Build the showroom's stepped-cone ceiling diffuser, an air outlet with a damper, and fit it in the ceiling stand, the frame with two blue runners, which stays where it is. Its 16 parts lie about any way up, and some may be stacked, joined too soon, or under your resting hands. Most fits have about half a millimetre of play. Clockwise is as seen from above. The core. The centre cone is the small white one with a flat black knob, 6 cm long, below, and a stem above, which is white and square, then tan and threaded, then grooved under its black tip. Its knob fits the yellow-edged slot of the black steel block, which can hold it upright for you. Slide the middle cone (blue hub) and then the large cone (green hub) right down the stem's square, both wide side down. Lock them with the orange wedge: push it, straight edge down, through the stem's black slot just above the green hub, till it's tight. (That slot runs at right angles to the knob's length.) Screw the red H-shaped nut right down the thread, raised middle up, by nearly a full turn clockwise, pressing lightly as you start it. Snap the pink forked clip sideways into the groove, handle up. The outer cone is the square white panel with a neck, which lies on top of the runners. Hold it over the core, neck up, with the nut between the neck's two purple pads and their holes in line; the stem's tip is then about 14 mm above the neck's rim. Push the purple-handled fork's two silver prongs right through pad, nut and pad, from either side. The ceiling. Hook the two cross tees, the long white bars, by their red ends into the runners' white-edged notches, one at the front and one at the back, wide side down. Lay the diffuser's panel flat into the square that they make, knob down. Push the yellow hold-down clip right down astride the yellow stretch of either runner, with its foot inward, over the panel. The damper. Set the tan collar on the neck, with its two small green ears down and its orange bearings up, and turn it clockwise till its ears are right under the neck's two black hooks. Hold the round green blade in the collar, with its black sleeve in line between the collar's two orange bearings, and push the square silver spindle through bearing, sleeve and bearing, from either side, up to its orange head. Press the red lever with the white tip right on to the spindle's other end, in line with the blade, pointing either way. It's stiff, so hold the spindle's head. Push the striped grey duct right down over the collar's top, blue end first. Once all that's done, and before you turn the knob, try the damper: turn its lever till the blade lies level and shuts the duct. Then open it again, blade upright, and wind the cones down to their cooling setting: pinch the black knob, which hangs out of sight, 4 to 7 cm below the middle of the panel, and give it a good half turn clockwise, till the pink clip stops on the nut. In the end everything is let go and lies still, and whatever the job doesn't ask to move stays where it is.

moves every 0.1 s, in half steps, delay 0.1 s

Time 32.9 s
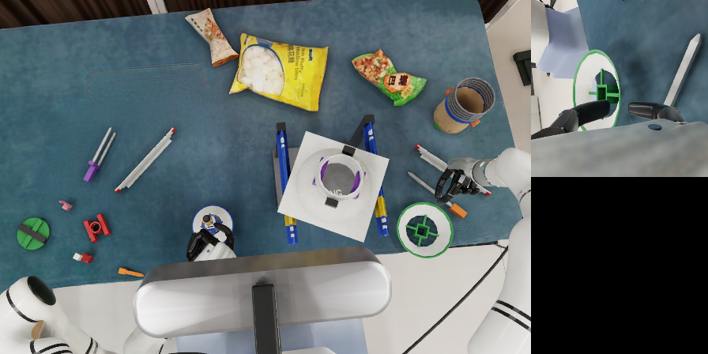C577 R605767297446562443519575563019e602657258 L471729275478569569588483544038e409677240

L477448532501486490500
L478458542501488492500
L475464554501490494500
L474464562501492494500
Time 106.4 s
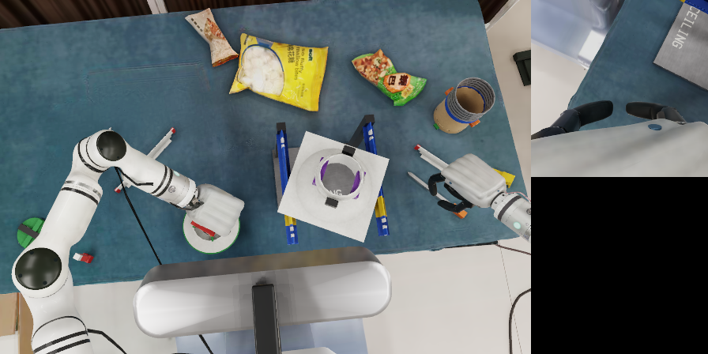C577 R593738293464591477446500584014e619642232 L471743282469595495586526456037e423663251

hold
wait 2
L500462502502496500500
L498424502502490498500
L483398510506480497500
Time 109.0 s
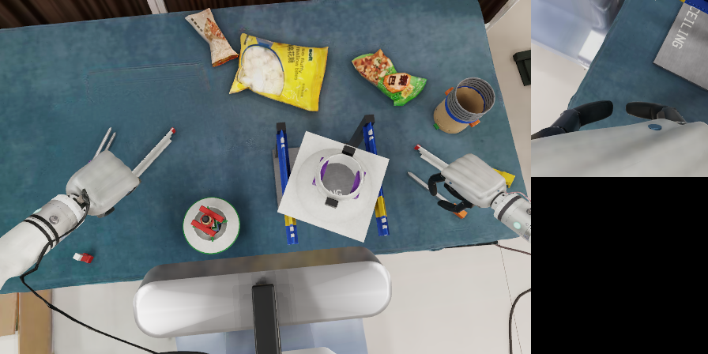C577 R593738293464591477446500584014e619642232 L431710287495599485559515579030e397623201

L451502503504460498500
L453500503504460500500
L451500503504460500500
L455500506506462501500
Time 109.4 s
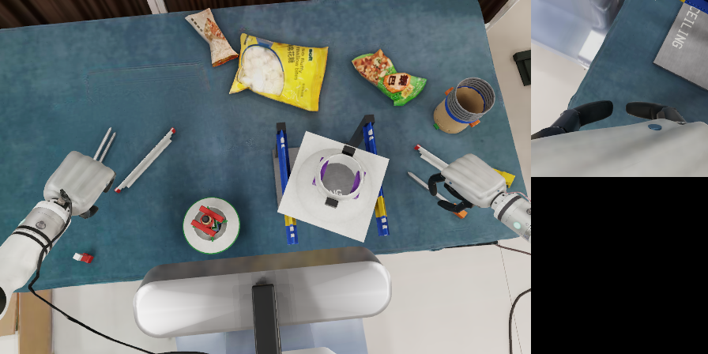C577 R593738293464591477446500584014e619642232 L422710288501599486534512593030e400619199

L455502506506460499500
L457506504506460499500
L455510506506460499500e512492525
L457518504504462498500e505504533
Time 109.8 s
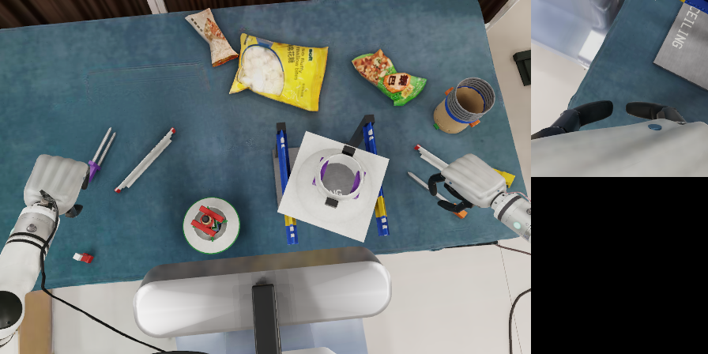C577 R593738293464591477446500584014e619642232 L413712288507599491505508600030e401618202

L457520506504464500500
L461530504504462498500
L460538502504462498500
L462550502504462496500
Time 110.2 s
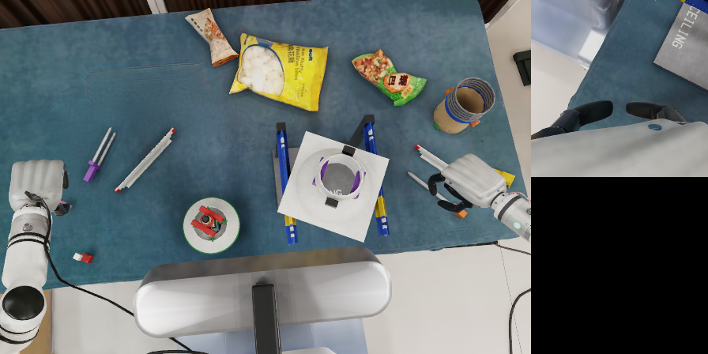C577 R593738293464591477446500584014e619642232 L404717290508600497479504598030e400623210

L462558502502462496500
L464564502502464498500
L468568503502466498500
L478554500500476498500
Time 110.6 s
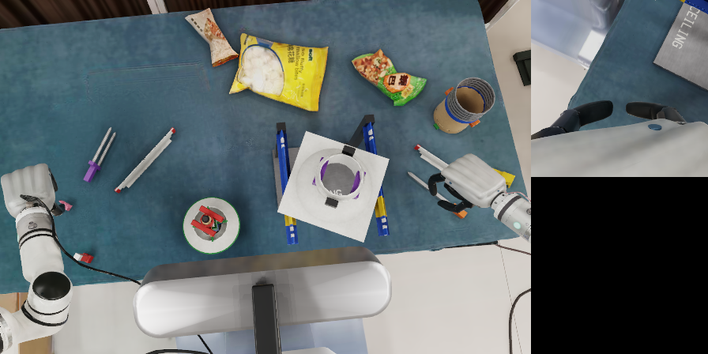C577 R593738293464591477446500584014e619642232 L396728291510599503454502589030e397635220

L478554500502478498500
L470558503504472498500
L474556497500476500500
L474558497500474500500
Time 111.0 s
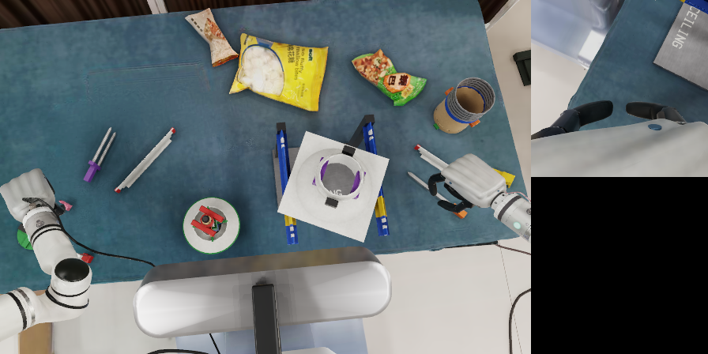C577 R593738293464591477446500584014e619642232 L391738291510599506440501580030e397647228

L472562501502470498500
L478556498502476498500
L478556500502476498500
L474556501502474498500
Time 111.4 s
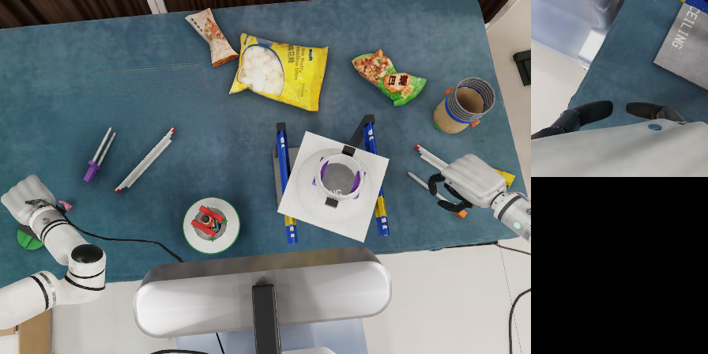C577 R593738293464591477446500584014e619642232 L385749292510599511426500567030e399658232

L478554498500478498500
L490532499500488500500
L492526499500490500500
L488526501502488500500
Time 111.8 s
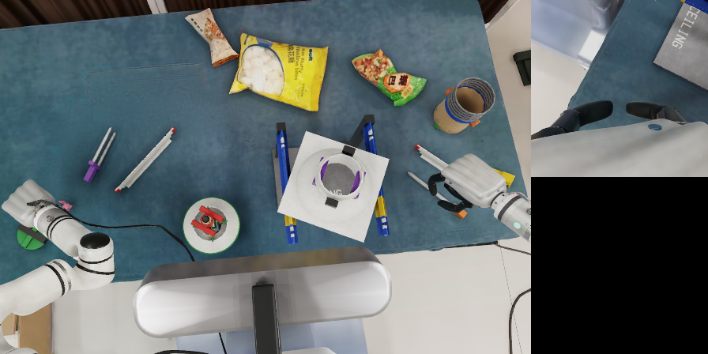C577 R593738293464591477446500584014e619642232 L381757292509599513418500558030e401666235

L488526499502488498500
L492522499500490498500
L494518499500492498500
L496518500500494500500
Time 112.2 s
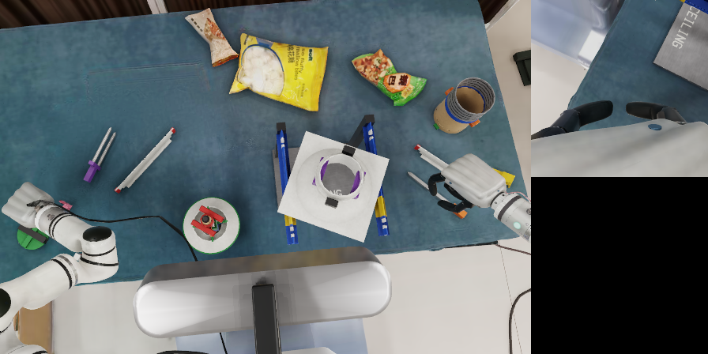C577 R593738293464591477446500584014e619642232 L379761292509599515414500551030e403670236

L496516500500494500500
L496514500500494500500
L496514500500494498500
L498512500
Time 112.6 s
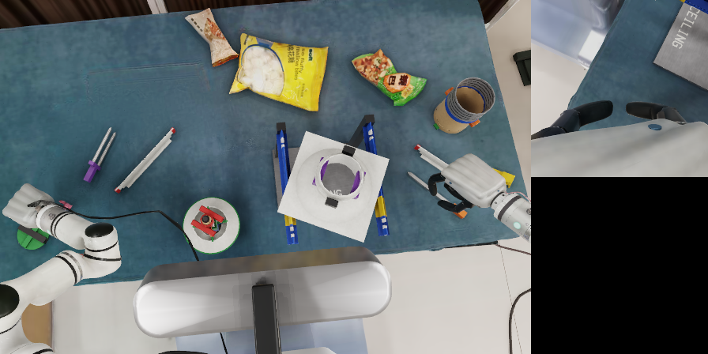C577 R593738293464591477446500584014e619642232 L378763292508598515412500548030e404673237

L500506500
hold
hold
hold
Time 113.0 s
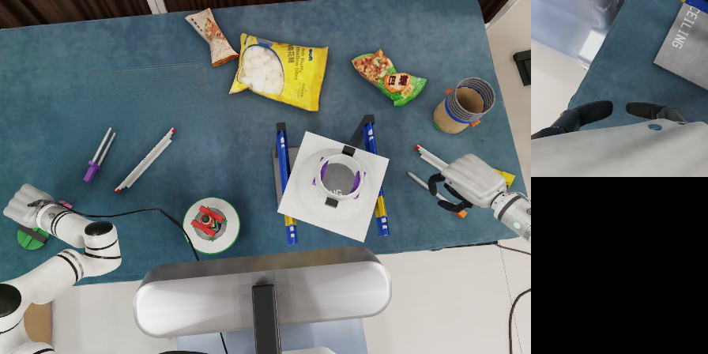C577 R593738293464591477446500584014e618639232 L378764292509598515412500547030e404673237

hold
R470464499498496498529
R440426496498494496529
R426406501500490496515
R430410497499492494505
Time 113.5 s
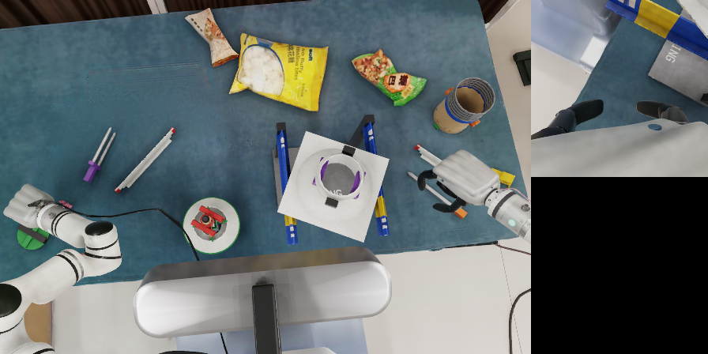C577 R583726292466591474443502582037e614630229 L378764292509598515412500547030e405673237

R430410497499490494500
R430410495501490494500
R428414497501490492500
R422418496499488494500
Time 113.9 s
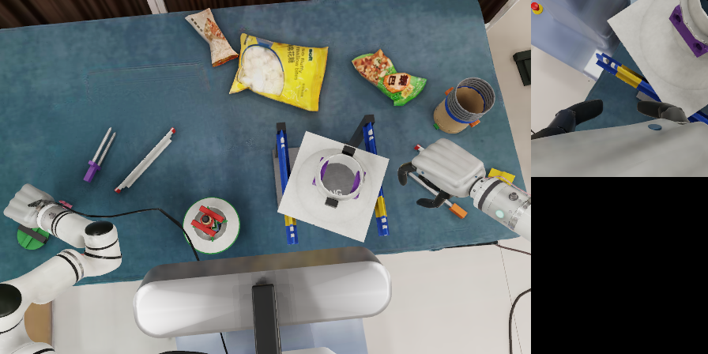C577 R568708291470591471439505579037e606617223 L378764292509598515412500547030e405673237

R430438499499488494500
R436458500499488494500
R438468500498490496500
R460478500500492498500
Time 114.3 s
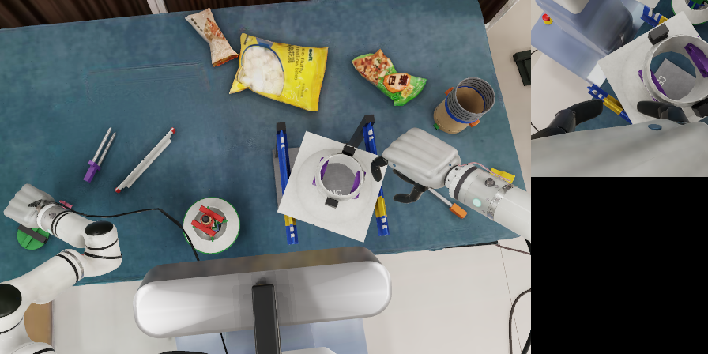C577 R553697290474590466434509574037e601612219 L378764292509598515412500547030e405673237

R458488502498492498500
R441492504494492499500
R425490503496486500500
R455494504498490498500
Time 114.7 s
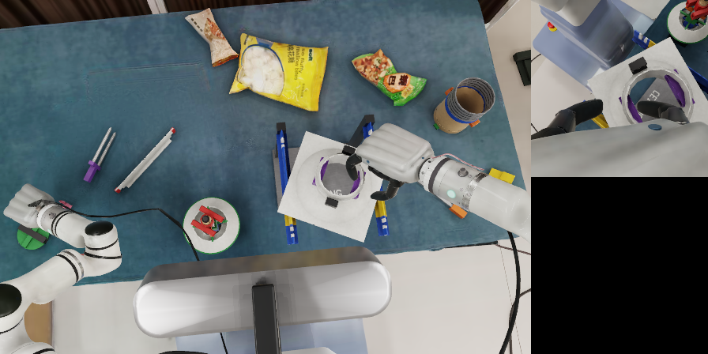C577 R542695290475589461430511570037e600612222 L378764292509598515412500547030e405673237

R453500503496492498500
R441506506494492499500
R427508503494488499500
R453504503496492500500
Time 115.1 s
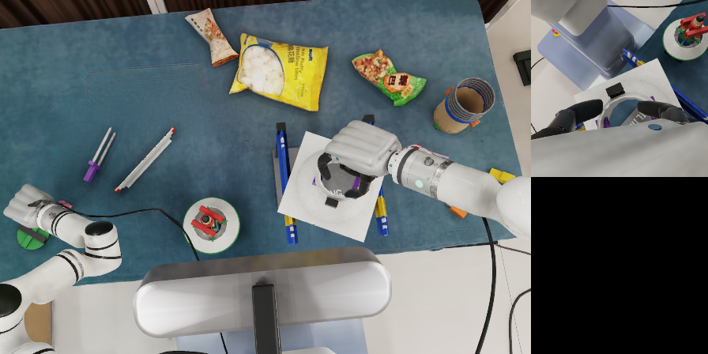C577 R530695291477587455426514566037e598614230 L378764292509598515412500547030e405673237

R455506504496490500500
R441508504492492501500
R426510501492488501500
R451506503496492500500
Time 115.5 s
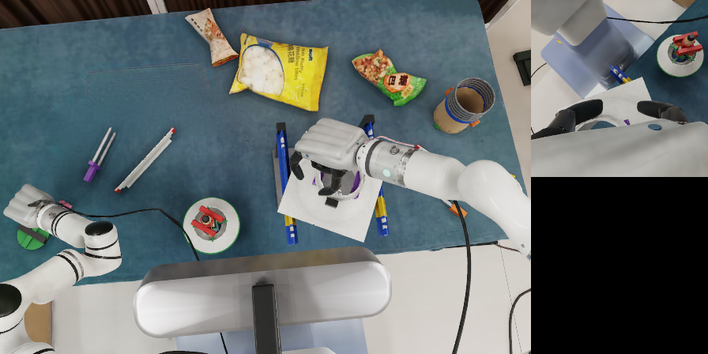C577 R518696292479584450422517560037e594616238 L378764292509598515412500547030e405673237

R453506503496492500500
R441508504494492501500
R428510499492488501500
R452506499494492499500
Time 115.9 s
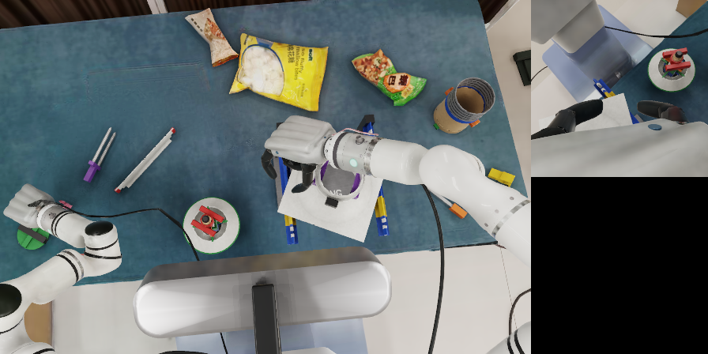C577 R507698292481581445419518555037e587618246 L378764292509598515412500547030e405673237

R452510497496492500500
R442516500494490499500
R430520497494488499500
R454514497496492500500
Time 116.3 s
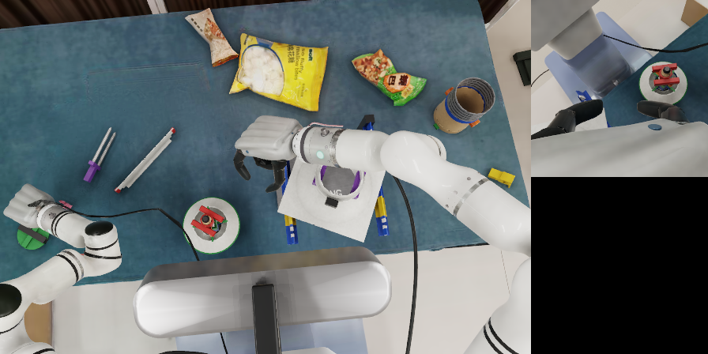C577 R495700293485579441416520549037e579622253 L378764292509598515412500547030e405673237

R458524494498494498500
R450536495502494496500
R441544490503492494500
R462528496502496496500
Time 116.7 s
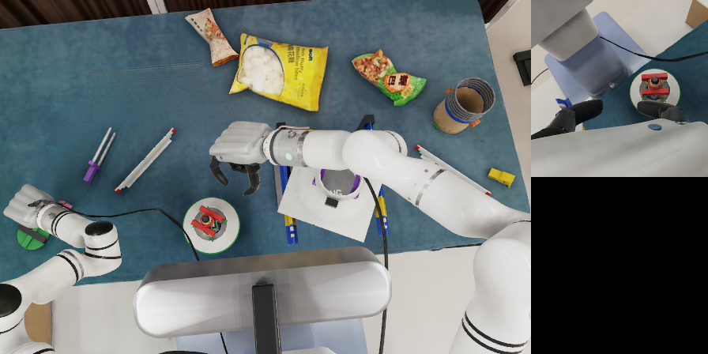C577 R485706291489579440414522546037e571625258 L378764292509598515412500547030e405673237

R473536493505496494500
R469552491509496493500
R464564482509496491500
R477540490507498495500
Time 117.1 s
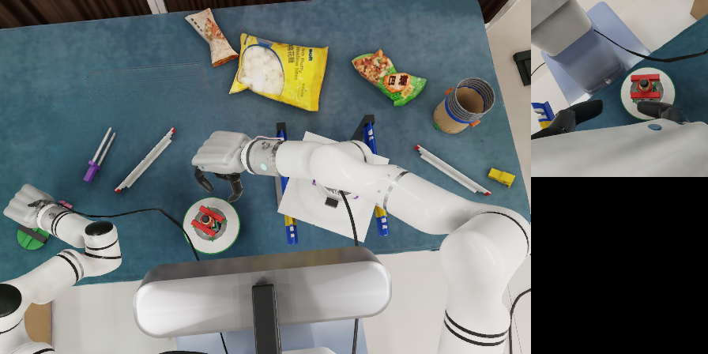C577 R479716289494582444414524545037e564628260 L378764292509598515412500547030e404673237

R483542490509498495500
R479558490513498493500
R478566480513496491500
R483544488509498493500
